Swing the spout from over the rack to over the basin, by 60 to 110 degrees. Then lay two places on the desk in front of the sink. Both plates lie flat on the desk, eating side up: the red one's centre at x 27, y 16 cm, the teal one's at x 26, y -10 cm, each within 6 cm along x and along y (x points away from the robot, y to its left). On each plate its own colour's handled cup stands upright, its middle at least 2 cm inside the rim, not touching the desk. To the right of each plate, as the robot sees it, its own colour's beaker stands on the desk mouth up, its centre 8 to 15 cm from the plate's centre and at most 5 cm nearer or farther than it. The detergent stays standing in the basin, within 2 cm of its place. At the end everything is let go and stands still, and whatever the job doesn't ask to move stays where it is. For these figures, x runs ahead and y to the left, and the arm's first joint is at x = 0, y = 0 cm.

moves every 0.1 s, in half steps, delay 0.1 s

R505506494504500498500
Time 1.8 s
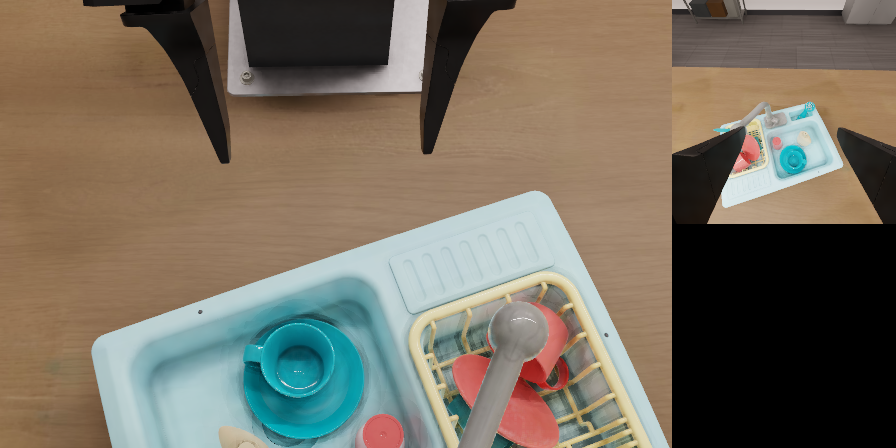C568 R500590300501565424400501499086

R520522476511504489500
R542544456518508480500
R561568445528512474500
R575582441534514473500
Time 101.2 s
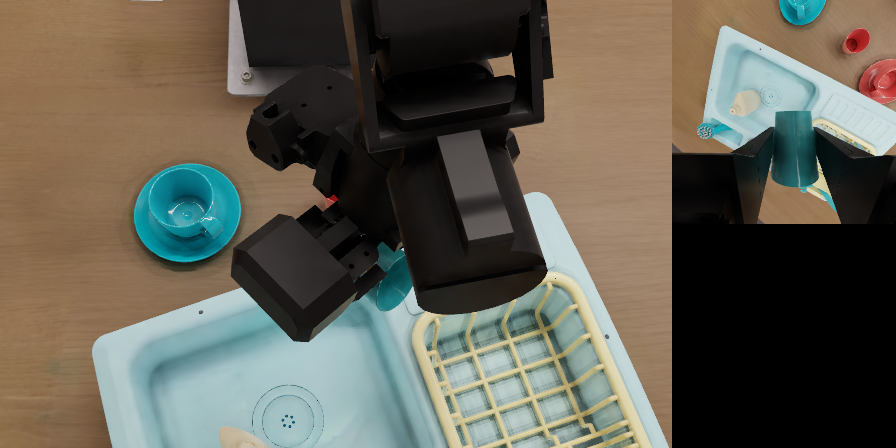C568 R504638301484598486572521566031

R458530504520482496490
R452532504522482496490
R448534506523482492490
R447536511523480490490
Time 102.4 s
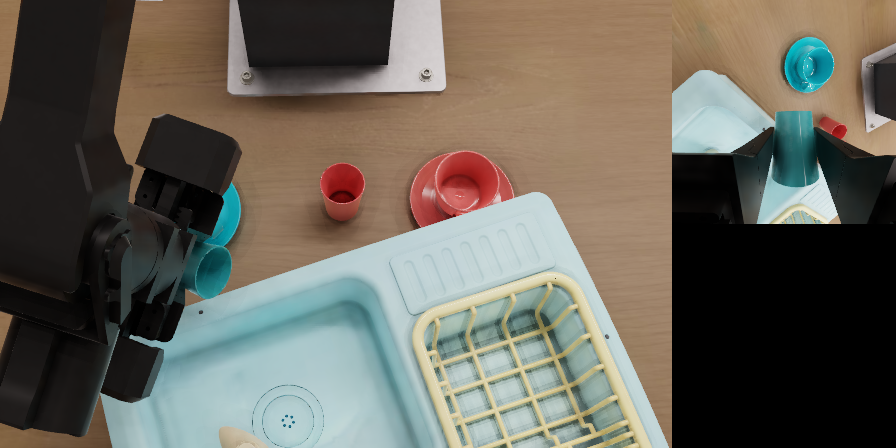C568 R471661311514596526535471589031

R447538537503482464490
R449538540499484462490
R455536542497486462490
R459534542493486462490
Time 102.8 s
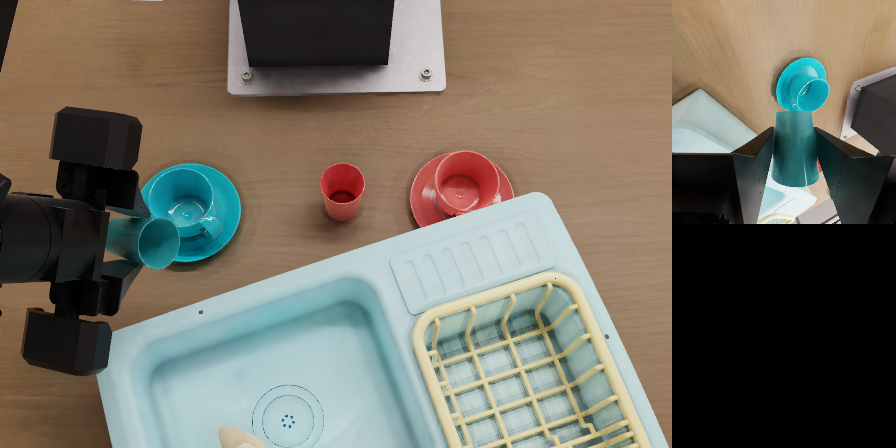C568 R461669320536589530516463591031

R463532541489488465490
R465532541487492465490
R467528541483494467490
R471526539481494469490
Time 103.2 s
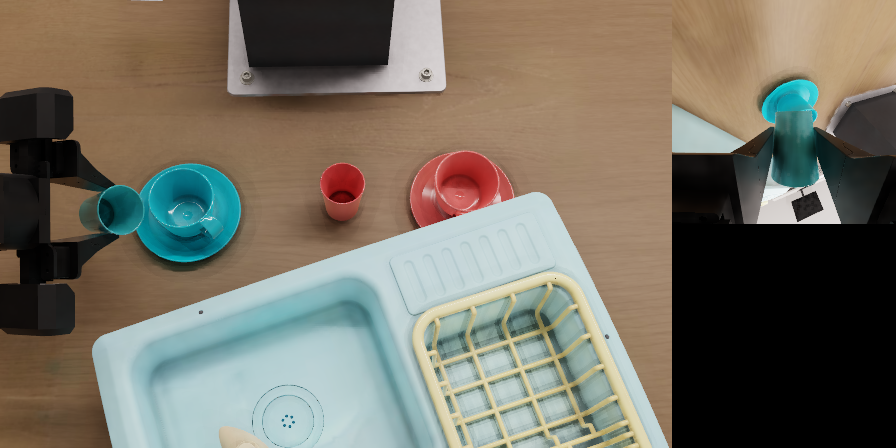C568 R454675328555579527501468595031

R477524536479496472490
R479522534480496474490
R482520530480498478490
R484518527482500481490
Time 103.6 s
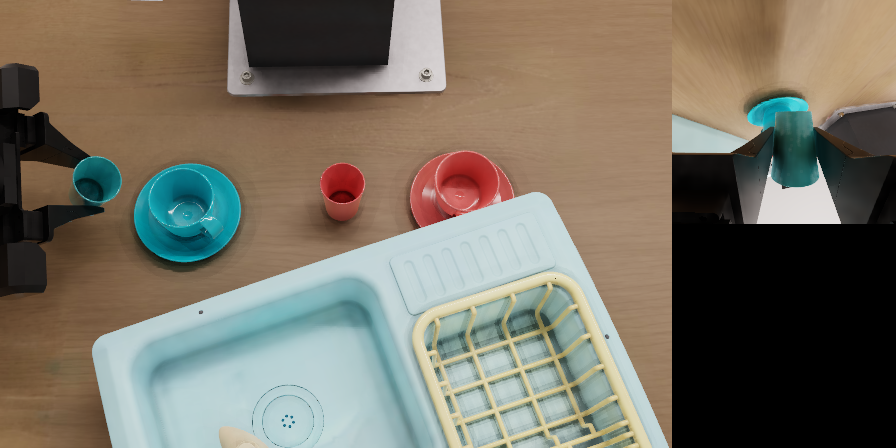C568 R450680336569570518493482598031

R486514523483500485490
R490512521485500487490
R493510515487500489490
R495506510491500493490
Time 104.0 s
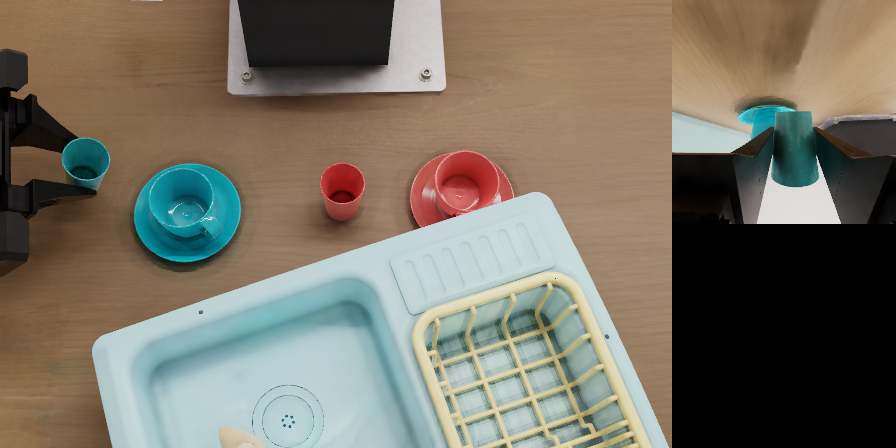C568 R447683341576564510492493599031

R497504506494500497490
hold
hold
hold
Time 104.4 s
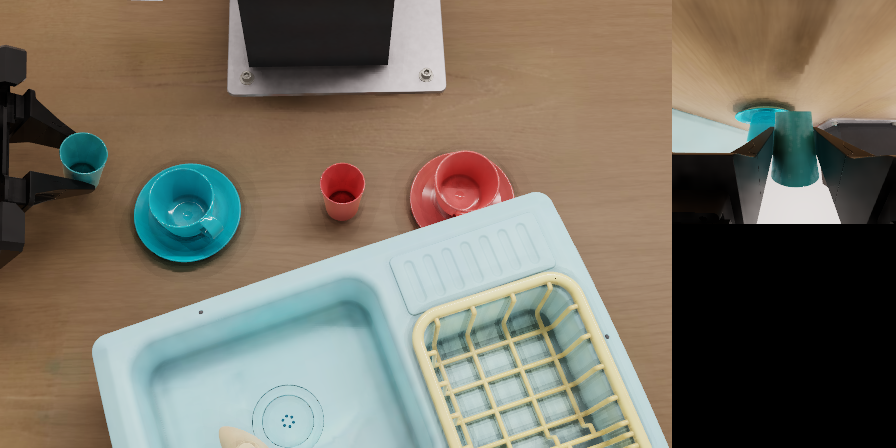C568 R447684342578562508493497600031

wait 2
R500504500
R502508498
R502512498
R502510500
R500510500500500498490
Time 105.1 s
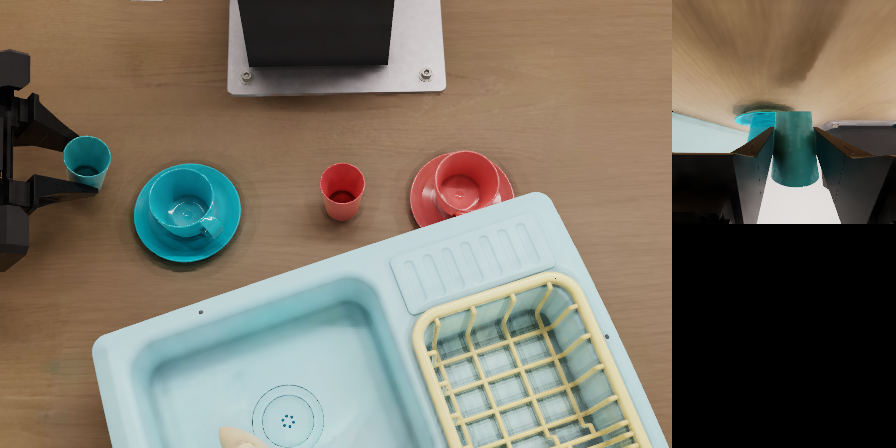C568 R447685342578562508492497600031

R500508500
R500510498
R500508498
R500508500498498500490
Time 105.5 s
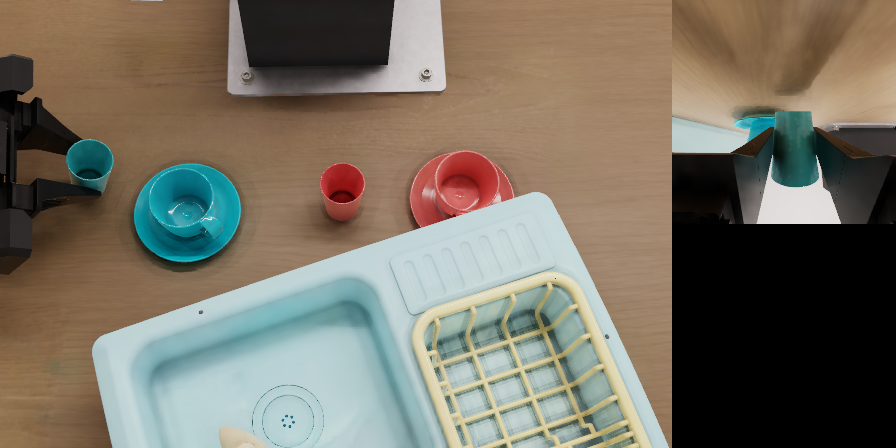C568 R447687342579561508493497600031

R500510500
R500510500
R500506500
R500506500
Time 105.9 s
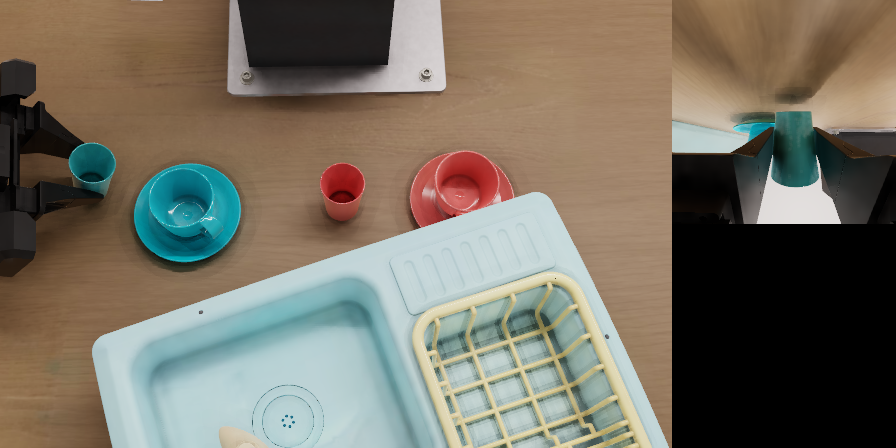C568 R447689342578562508492498600031

R500508500
R500506500
hold
hold
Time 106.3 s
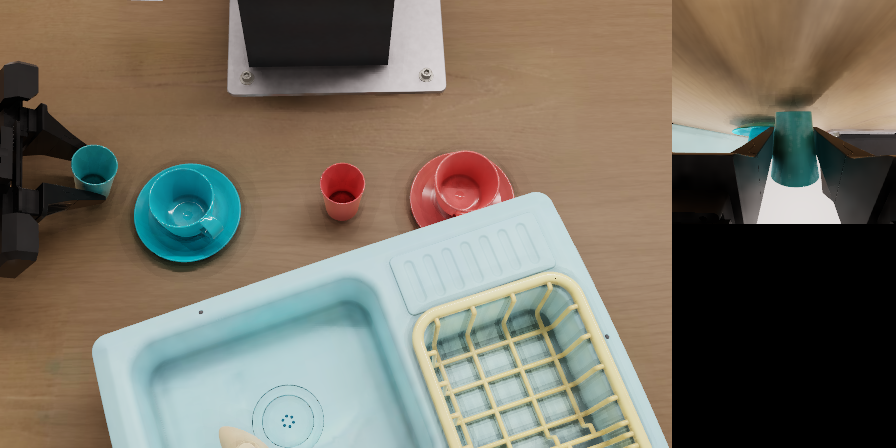C568 R448690342578561508492498600031

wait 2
R500500500500500498523
R500500500500500498523
R500500498500500500522
hold
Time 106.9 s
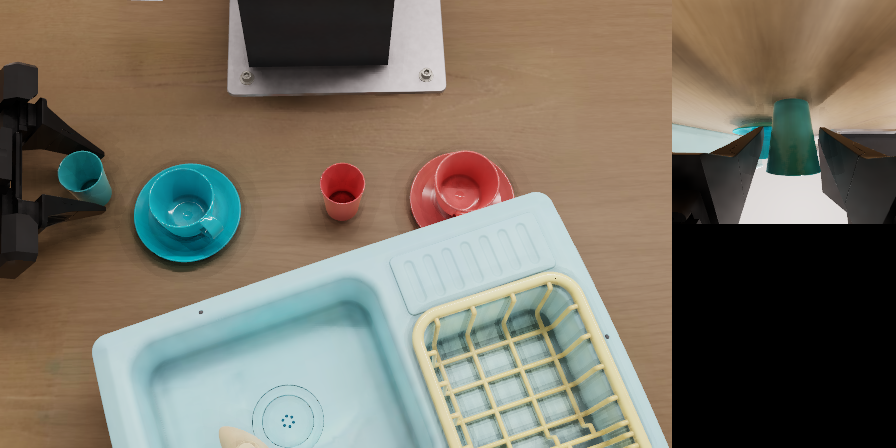C568 R448690342579561508492498600053

hold
hold
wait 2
R486472499495500506500
R472442498489500513500
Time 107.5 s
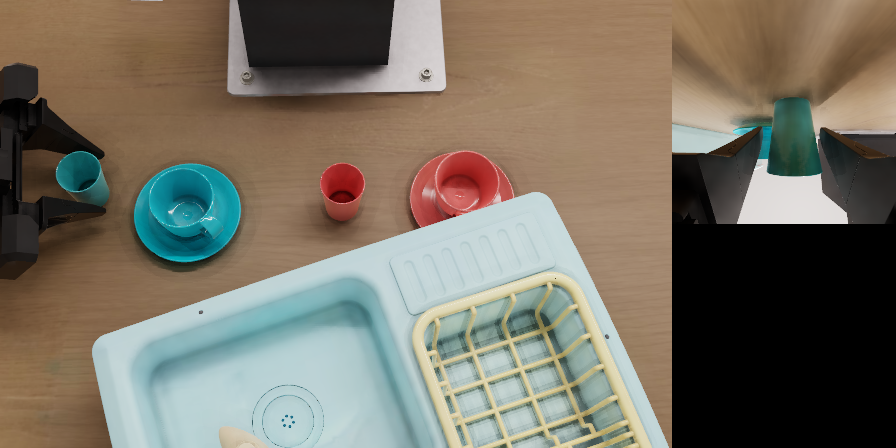C568 R447689341578562507492499600053

R475424494487500515532
R489420493491500515532
R509416487495500516518
R523414486497500516500
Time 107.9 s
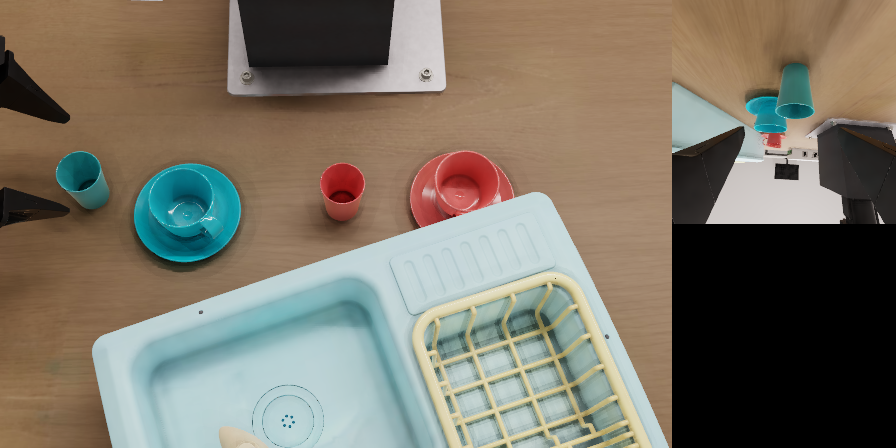C568 R443674340572570503491505600087

R527412484499500516500
R527414486499500516500
R517446490501500510500
R508484497
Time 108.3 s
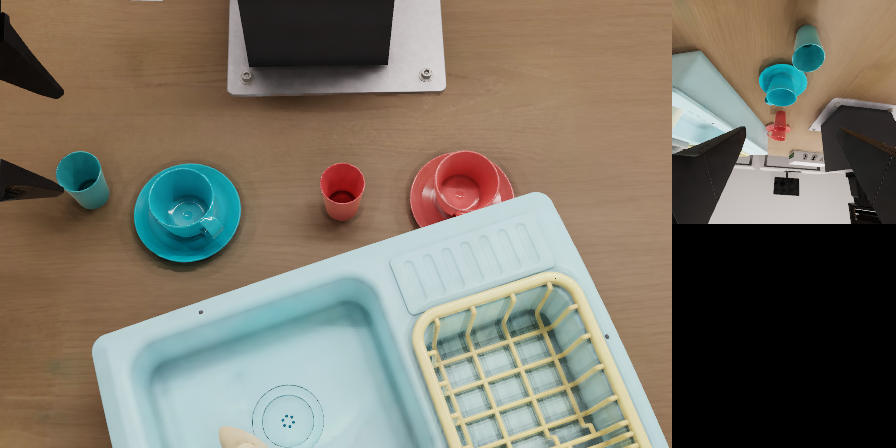C568 R448658337563577502491505599085

hold
hold
hold
hold
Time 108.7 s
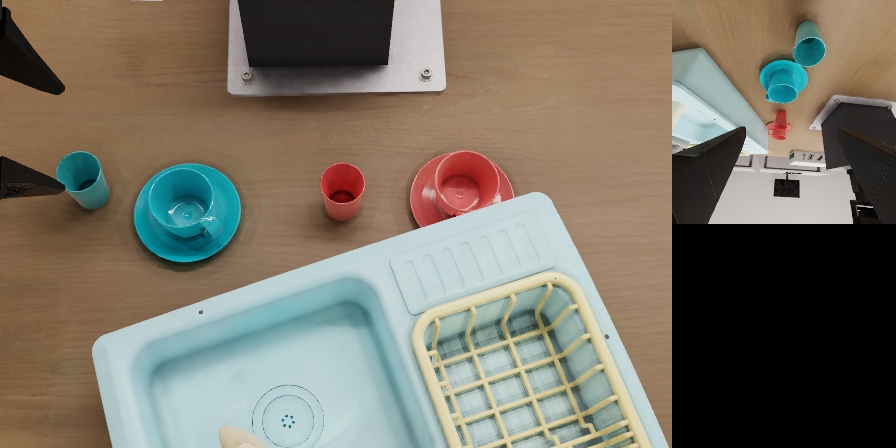C568 R448657337563578503491504599085

hold
hold
hold
hold
